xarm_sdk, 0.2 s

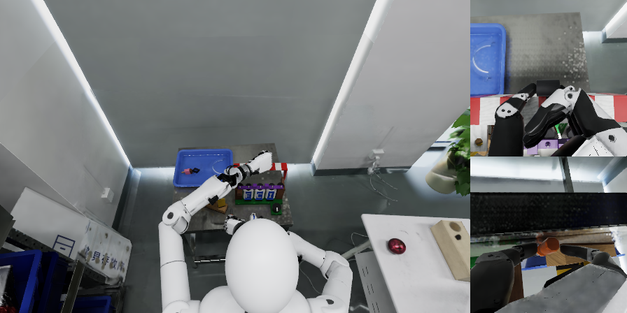R 427 68 10, 74 31 -59, -28 95 14, 25, tips -5 113 211, -5 155 204, -15 117 145, -33 120 143, -51 125 142. L 635 -75 224, 54 -3 -84, -2 -100 3, 30, tips 86 100 177, 88 160 182, 74 120 126, 90 121 117, 107 125 111. Camera -59 52 1117, 62 -1 -78, -1 -100 0
right.set_servo_cartesian([426.8, 67.7, 9.9, 167.0, 52.6, -173.7])
right.set_gripper_position(205)
right.move_thumb(-4.8, 112.5, 211.3)
right.move_index(-5.0, 155.5, 203.7)
right.move_middle(-15.4, 116.6, 145.2)
right.move_ring(-33.1, 120.2, 143.3)
right.move_little(-50.7, 124.5, 142.3)
left.set_servo_cartesian([634.6, -74.9, 224.3, 178.1, -32.4, -0.1])
left.set_gripper_position(242)
left.move_thumb(86.2, 99.7, 176.8)
left.move_index(87.7, 159.7, 181.8)
left.move_middle(74.3, 120.1, 126.2)
left.move_ring(89.8, 120.7, 117.3)
left.move_little(107.3, 124.7, 110.8)

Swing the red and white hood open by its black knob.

right.set_servo_cartesian([426.7, 67.7, 9.9, 167.0, 52.6, -173.7])
right.set_gripper_position(262)
right.move_thumb(-4.8, 112.7, 211.2)
right.move_index(-5.0, 155.4, 203.7)
left.set_servo_cartesian([651.1, -74.6, 213.2, 178.1, -34.5, -0.1])
left.set_gripper_position(0)
left.move_index(87.7, 159.5, 181.7)
